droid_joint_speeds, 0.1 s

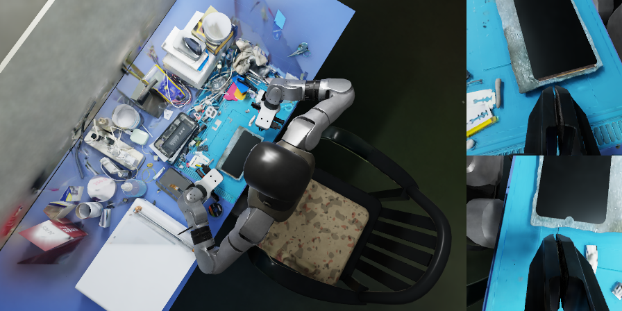R joints 27 -66 -5 -33 9 4 66, 102 -154 43, -5 61 -79, 100 7 -1, 0. L joints -24 58 -34 -24 -11 16 -70, 154 55 43, -25 -67 -70, -94 34 1, 0. Camera 96 91 1228, 4 -10 -99, -89 -46 1

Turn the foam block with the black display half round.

[0.01, -0.01, -0.01, -0.01, 0.00, 0.00, 0.00, 1.00, 0.04, -0.03, -0.05, 0.09, 0.06, -0.10, 0.03, 1.00]
